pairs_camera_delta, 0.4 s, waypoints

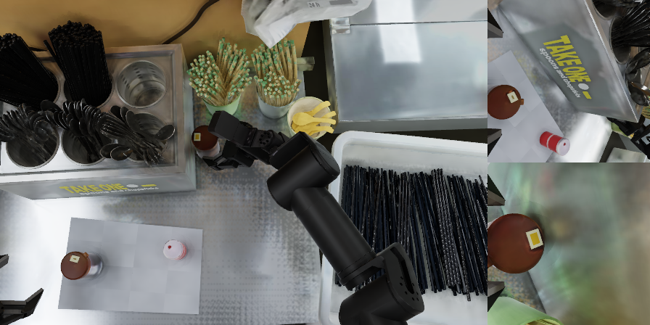R -68 -45 1114, -67 -8 74, 34 -92 20, 76. L -418 215 934, 50 -43 75, 76 64 -14, 88. Camera 1159, 0 -22 -98

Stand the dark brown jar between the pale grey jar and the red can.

R: position x=-15 y=+0 z=+24 rotation rx=+0.0 ry=+0.1 rz=-0.1 grip=-5 | L: position x=+0 y=+0 z=+0 rotation rx=+0.0 ry=+0.0 rz=+0.0 grip=-1
